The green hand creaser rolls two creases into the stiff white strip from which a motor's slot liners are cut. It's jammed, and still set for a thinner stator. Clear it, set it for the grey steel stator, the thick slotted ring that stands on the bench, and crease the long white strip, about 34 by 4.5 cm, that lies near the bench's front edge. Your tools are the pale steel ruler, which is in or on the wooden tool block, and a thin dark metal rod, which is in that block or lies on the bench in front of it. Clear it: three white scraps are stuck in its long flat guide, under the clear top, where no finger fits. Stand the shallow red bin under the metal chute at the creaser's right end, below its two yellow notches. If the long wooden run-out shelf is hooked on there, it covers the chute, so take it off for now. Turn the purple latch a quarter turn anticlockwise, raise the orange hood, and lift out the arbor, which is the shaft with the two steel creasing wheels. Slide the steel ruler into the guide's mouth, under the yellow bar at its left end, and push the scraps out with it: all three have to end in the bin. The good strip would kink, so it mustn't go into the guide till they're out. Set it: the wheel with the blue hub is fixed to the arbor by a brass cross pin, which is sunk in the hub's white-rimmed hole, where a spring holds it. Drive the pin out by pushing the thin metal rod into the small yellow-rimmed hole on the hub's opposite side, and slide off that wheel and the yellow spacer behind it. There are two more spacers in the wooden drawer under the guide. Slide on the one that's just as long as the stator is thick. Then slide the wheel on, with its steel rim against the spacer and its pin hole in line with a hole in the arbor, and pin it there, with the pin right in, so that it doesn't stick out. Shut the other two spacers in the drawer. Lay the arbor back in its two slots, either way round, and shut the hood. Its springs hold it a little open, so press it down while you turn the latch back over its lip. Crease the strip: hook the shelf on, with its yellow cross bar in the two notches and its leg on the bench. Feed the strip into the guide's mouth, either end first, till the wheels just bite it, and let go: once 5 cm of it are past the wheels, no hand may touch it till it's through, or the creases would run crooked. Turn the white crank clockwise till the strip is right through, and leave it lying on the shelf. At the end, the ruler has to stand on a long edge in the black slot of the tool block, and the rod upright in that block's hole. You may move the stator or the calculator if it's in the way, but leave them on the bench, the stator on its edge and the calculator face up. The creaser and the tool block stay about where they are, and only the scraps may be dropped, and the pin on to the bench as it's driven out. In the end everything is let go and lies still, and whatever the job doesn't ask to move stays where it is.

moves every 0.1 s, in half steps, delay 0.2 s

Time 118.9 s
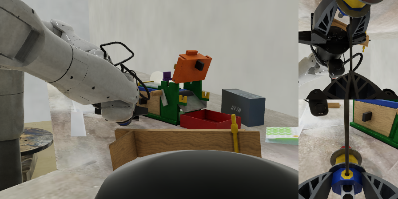C511 R480564492499543590600501501036e439497379 L481538490542518411591502542002e402499604

L498508500
L498508500
L498508500
L498508500
L498508500
L500500500
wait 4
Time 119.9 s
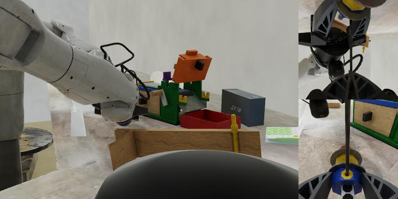C511 R480564492499542591600501501036e439497379 L481539490541518411591502542002e402499604

L500510500
L500522500498500498498
L500532502
L500538502
L500526502500498500497
L502496502
